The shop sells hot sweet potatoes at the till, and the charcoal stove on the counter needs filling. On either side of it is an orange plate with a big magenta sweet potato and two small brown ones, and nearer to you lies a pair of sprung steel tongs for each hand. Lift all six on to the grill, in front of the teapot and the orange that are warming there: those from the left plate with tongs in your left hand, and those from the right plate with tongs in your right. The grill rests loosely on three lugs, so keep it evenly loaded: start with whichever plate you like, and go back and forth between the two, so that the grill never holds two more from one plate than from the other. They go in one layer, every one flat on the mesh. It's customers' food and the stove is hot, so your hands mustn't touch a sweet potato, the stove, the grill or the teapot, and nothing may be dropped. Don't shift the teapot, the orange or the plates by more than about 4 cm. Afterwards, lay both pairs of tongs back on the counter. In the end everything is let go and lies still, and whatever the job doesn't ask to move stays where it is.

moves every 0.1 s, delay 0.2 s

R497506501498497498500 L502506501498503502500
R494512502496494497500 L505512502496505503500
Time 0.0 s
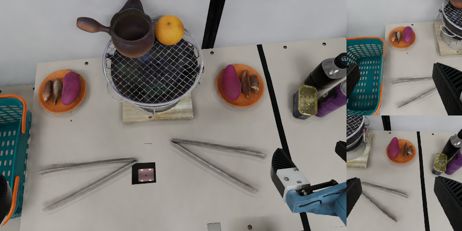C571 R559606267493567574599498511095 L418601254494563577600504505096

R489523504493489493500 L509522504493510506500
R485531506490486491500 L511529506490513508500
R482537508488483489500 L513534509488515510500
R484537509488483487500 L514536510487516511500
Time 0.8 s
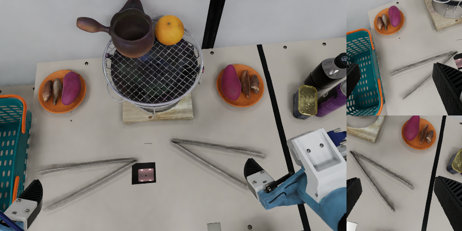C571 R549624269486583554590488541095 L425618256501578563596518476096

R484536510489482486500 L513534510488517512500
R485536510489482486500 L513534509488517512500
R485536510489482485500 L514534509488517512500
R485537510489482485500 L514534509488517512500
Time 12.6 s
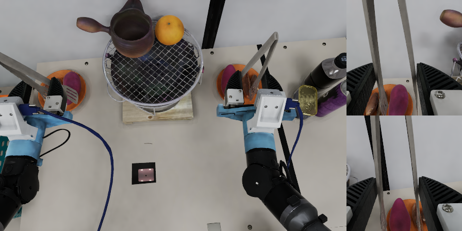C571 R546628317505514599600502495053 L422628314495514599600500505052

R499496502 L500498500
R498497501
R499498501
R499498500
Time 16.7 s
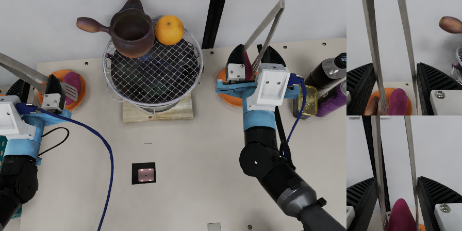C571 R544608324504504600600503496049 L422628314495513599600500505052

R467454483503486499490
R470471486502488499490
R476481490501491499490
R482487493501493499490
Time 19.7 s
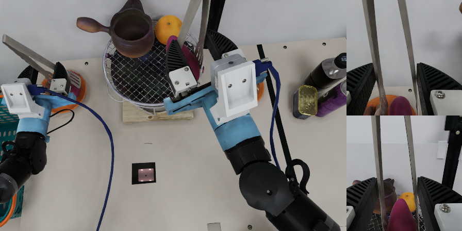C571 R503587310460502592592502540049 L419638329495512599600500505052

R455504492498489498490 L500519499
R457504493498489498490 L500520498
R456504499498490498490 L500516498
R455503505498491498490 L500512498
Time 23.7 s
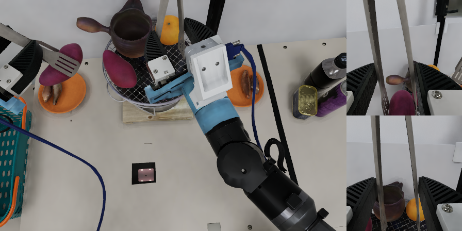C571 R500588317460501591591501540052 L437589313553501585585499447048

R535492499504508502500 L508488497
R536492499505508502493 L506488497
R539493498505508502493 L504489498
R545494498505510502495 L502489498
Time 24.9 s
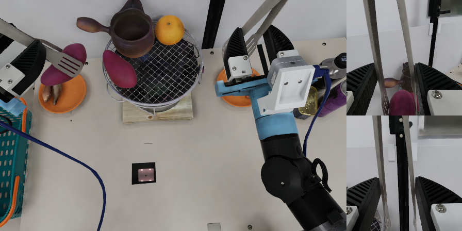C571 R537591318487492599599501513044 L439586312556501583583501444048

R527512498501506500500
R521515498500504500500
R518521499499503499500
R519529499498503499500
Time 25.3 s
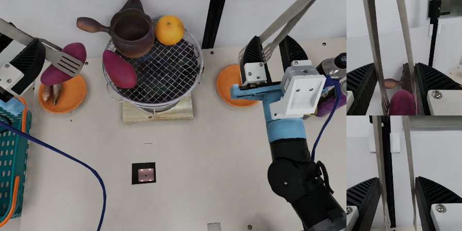C571 R547599319495494600600500505044 L439586312556501583583501444048

R514523499
R510527501497501500500
R509532502495500500500
R510538502494500500500
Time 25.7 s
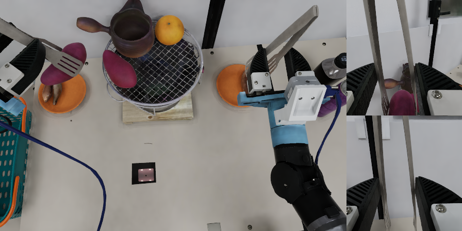C571 R552608318497498600600499503044 L439586312556501583583501444048

R507530502495500500500
R505526501496500500500
R505522501497500500500
R506521501498500501500
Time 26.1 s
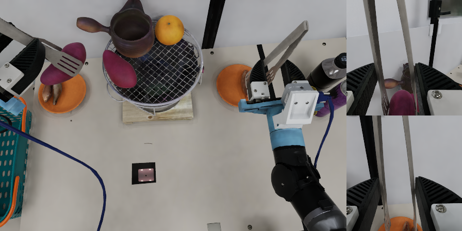C571 R555620318497506600600499503044 L439586312555501583583501445048

R505519502498500501500
R504515502498500501500
R502509501
R502506501
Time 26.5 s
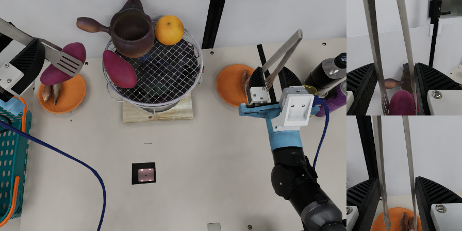C571 R557627319498510599600500502044 L439586312555501583583501445048

R502506500500500501500
R502506501
R502507501499500501500
R502507501
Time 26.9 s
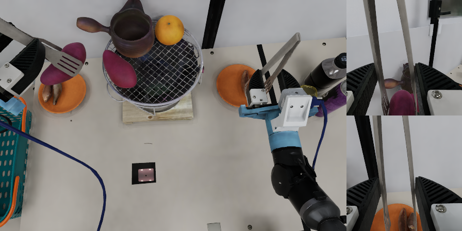C571 R557630319498512599600500502044 L439586312555501583583501445048

R501505500
R501503500
hold
hold
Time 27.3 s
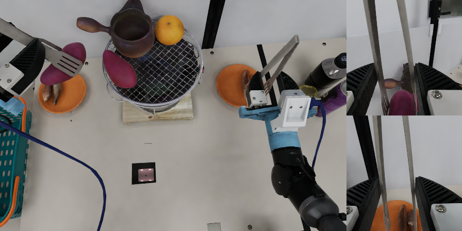C571 R558633319498513599600501502044 L439586312555501583583501445048

R500498500
hold
hold
hold
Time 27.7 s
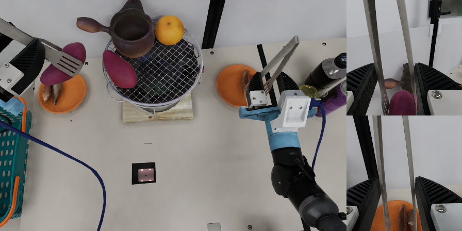C571 R558632319498512599600501502044 L439586312555501583583501445048

hold
hold
R499503511499500500493 L511498498499503500490
R498506522499501500493 L523495496499506500490
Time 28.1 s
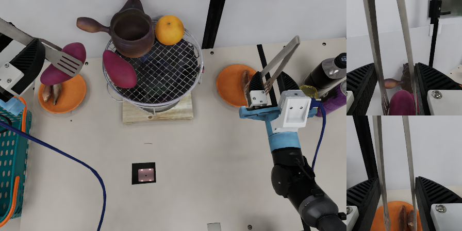C571 R558632319498512599600501502044 L439586312555501583583501445047

R497507530500501500489 L535492495499509501490
R497506532502501500492 L541492494499510502490
R496504529503501500495 L538494495499509502490
R497505521 L538495496498509502490
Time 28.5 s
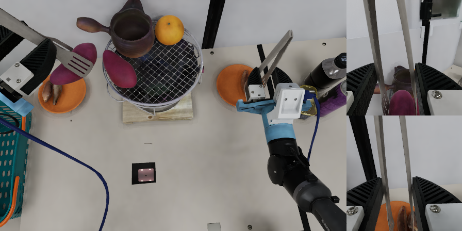C571 R558637327499514599600501501034 L449583310563501578578501437047

R498506514 L538495497498509502490
R498507509 L538495497498509502490
R497507506 L539495497498509502490
R497507504 L540495498499509501490
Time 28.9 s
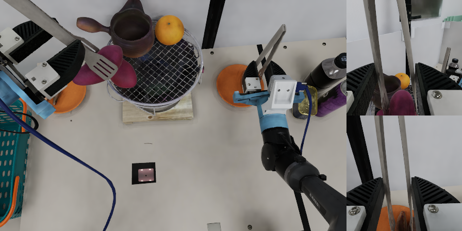C571 R558642332500514599600500500033 L463580308572502570570501428047

R497506503 L537496499499508501490
R497508502 L538498502499508502490
R497512500 L539498505499508502490
R498513499 L534499506499507502490
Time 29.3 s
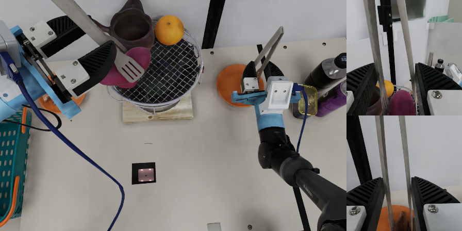C571 R557643333500511599600501500033 L477578307579503561561501421047

R498509499 L530507508498505502490
R497503500 L528515510497504502490
R497499500 L519522510497502502490
R497498500 L510526508498501503490
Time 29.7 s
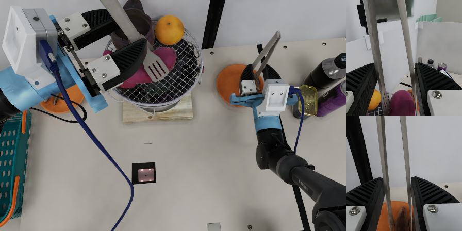C571 R557647333500512599600501500033 L489579308584505554554501416047

R497498500 L502527506499499503490
R498499500 L501528505499499503490
R499499500500500500479 L501529505498499502490
R499499500500500500479 L502528504498499502490
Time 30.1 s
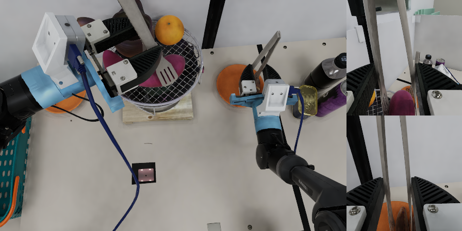C571 R557647333500512599600501500033 L491587310585508553553500415047

R499499500500500500483 L502528504498499502490
R499499500500500500483 L501528504498499503490
R500487500500500500483 L501527503499499503490
R500475499 L501525503
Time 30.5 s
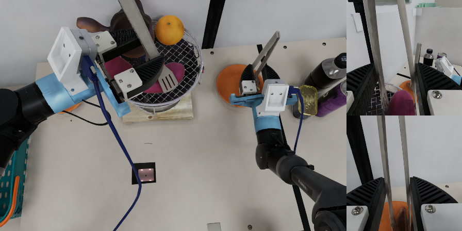C571 R557647333499512599600501501030 L492595310584511553553500415047

R500462497501501500490 L501517502
R499452497504502499490 L500510501
R499452496505502498490 L500505501
R498453494505501498490 L500503500
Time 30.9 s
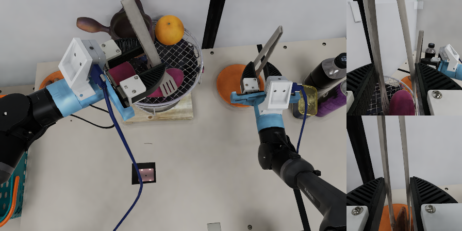C571 R556639332500512599600501500030 L492600311583512554554501416047

R497453492505501499490 L500503500
R496452491505501499490 L500503500
R497463494504501499490 L500503500
R494463493505499500490 L500503500499500501514
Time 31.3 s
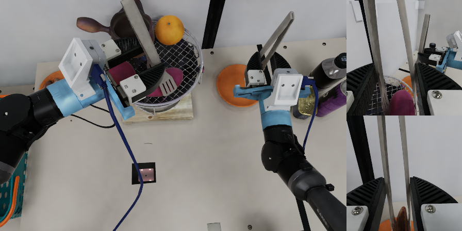C571 R555625330501507600600500499030 L492600311583512554554501416047

R491461491505498500490 L500502500499500500509
R488455489505498500490 L500501500499500500505
R491463492504498500490
R486466491503496500490
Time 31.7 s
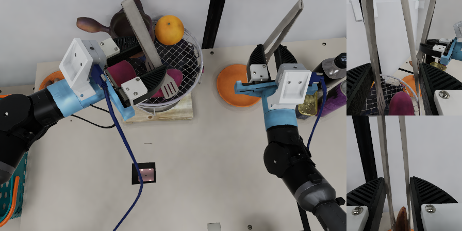C571 R552614327500503600600500500030 L492601311583512554554501416057

R478468488503494501490
R472465486503492501490
R479471489503494500490
R476476489501493500490 L499491499501500499500
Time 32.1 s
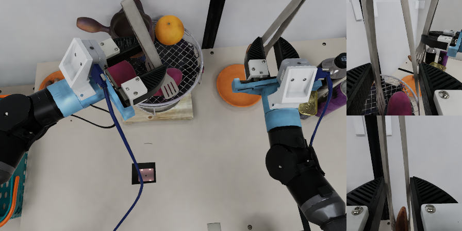C571 R546605324494500600600501506030 L492601311583512554554500416057

R469480487500491500490 L498481498502500498500
R472483488499492500490 L497479498502500498500
R477486490499493500490 L495466496504500497500
R482489493500494499490 L493456494505500495500
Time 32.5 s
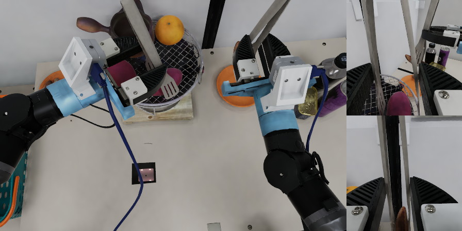C571 R537600321485500599599501515030 L492599311583512554554499416057

R487490494500495500490 L493455492506501495500
R492491496501497500490 L480463490506497495500
R495491497 L467474488506493495500
R498491498 L460481488505491495500
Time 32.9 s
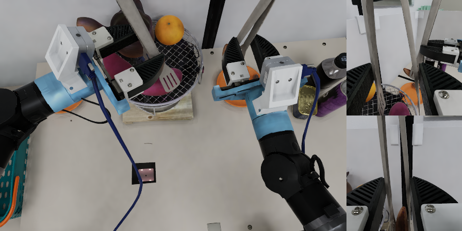C571 R533599319481502598598502519030 L490589310583507555555500416057

R499491498 L457487490506489495493
R500491498 L455490491506488496493
R500491498 L454492491506487496495
R500492498 L468492494505491497500
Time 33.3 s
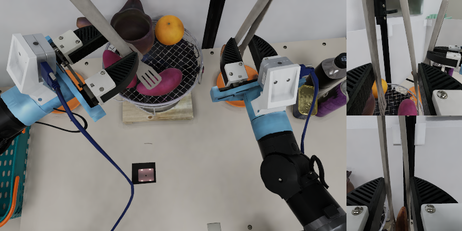C571 R532599319481502598598501519030 L477586307577501564564500423052

R499495499 L467492496505490497495
R499498499 L462493499506488497500
L458494499506486497500
L453494501507484497495
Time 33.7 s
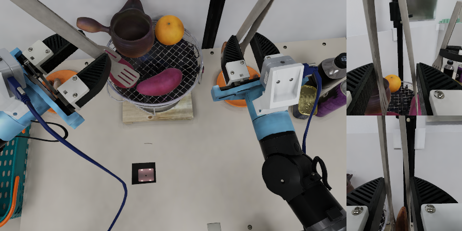C571 R532597319480500598598501520030 L466586306569496572572501431049

L452494502507484497500
L454494503506485498500
L454496503506485498495
L454497503506484498500
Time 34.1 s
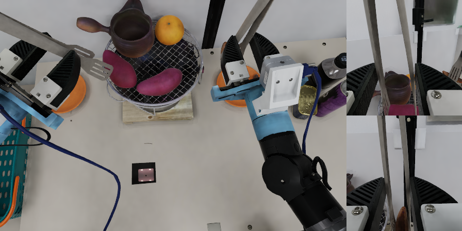C571 R532597319480501598598501520030 L451586308555491583583502445047

L455498503506484499500
L456503503504485499495
L457508503502485499495
L457512503502485499500
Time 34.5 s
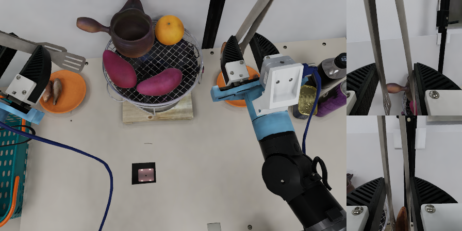C571 R532597319480501598598501520030 L437588310540487591591503460043

L470506501502489500500
L474511501500490500500
L474519503499491499500
L471527504497489499500
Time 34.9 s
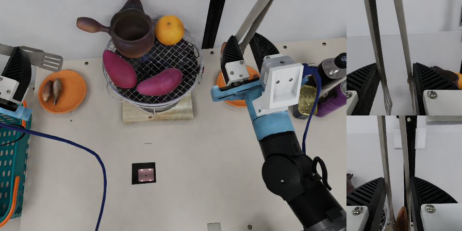C571 R532597319480501598598501520030 L426592311528487595596502472041

L478520503498492499500
L481524504497493499500
L483529504496493499500
L481536505495492500500
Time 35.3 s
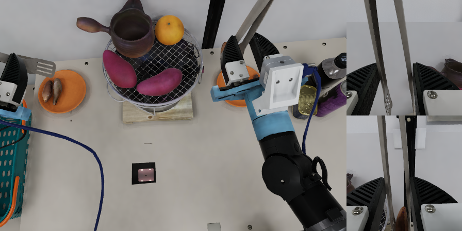C571 R532597319480501598598501520030 L419600312518491598598500481041

L485526504497494500500
L486526504496494500500
L486529504495493500500
L484534504494492501500
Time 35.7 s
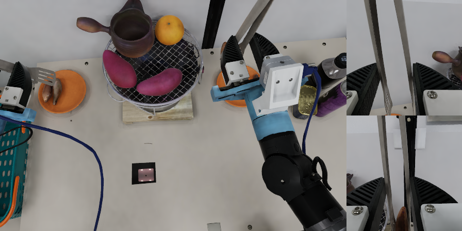C571 R532597319480501598598501520030 L414611314511498599599498489041

L487527503495494501500
L490523503496495501500
L492518503497496501500
L493517503498497501500
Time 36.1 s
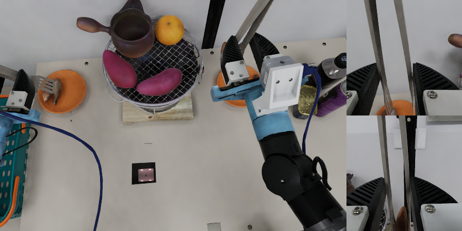C571 R532597319480501598598501520030 L410622315503506600600498497041

L494516502498497501500
L495513502498497501500
L497507501
L497505501
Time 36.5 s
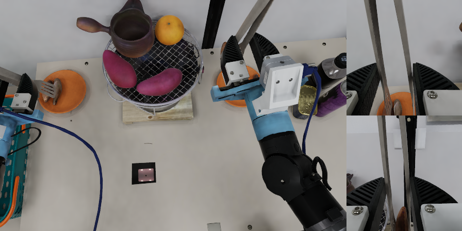C571 R532597319480501598598501520030 L407628315500511599600498501041

L497505501500499501500
L497505501
L497504501500499502500
L497505501
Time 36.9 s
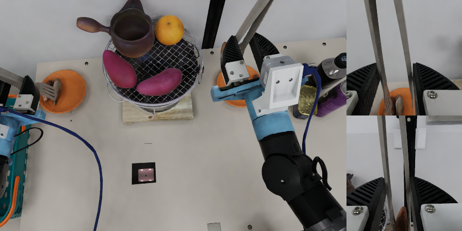C571 R532597319480501598598501520030 L407631316498513599600499502041

L497502501
hold
L499497500
L499495500
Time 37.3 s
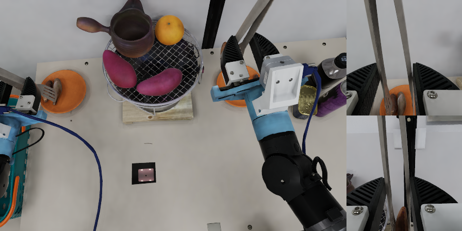C571 R532597319480501598598501520030 L406634316497515599600499503041

L499495500
L499496500
L500497500
hold
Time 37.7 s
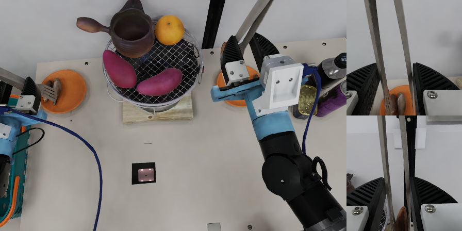C571 R532597319480501598598501520030 L406633316498513599600500502041

hold
hold
hold
R492496502499499500490 L500503510500498500494
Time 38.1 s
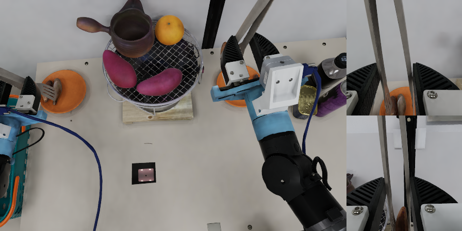C571 R532597319480501598598501520030 L406632316498513599600500502041

R483493504499497499490 L500506521500497499494
R471488507498495499490 L500509531501496500489
R463487511497494499490 L500508537502496500491
R470494509497495498490 L500503528502497501494
R468496509496495498490 L500505518
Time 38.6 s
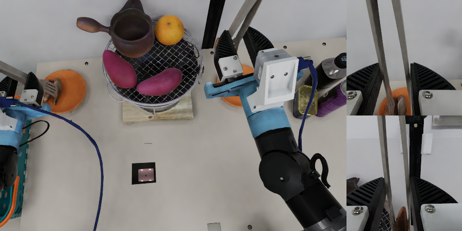C571 R525592320476501597597502524030 L406638324493514599600499507032

R464494510496494499490 L501508512
R471495509497495499490 L502505508
R470503509496494498490 L503506506
R468509510496494498490 L503506504502500500500
